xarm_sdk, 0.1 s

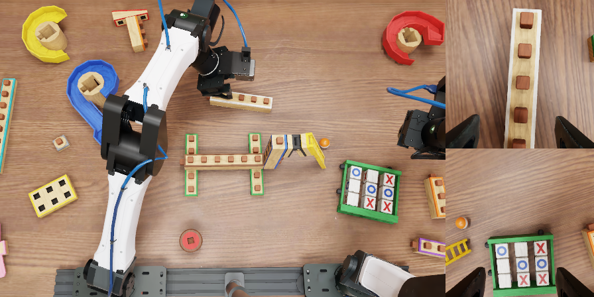R 271 -352 220, 28 -8 -96, -30 -95 -1, 51. L 451 8 87, -6 -47 -88, -99 11 1, 54. Camera 26 42 910, 31 -2 -95, -1 -100 2
right.set_servo_cartesian([270.8, -351.5, 219.6, -179.5, -17.1, -17.9])
right.set_gripper_position(467)
left.set_servo_cartesian([451.1, 8.1, 86.9, 179.1, -28.5, -95.7])
left.set_gripper_position(493)

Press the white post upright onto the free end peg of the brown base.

right.set_servo_cartesian([269.5, -354.3, 220.7, -180.1, -17.3, -18.5])
right.set_gripper_position(466)
left.set_servo_cartesian([446.7, -7.3, 75.1, 179.2, -30.0, -97.6])
left.set_gripper_position(502)
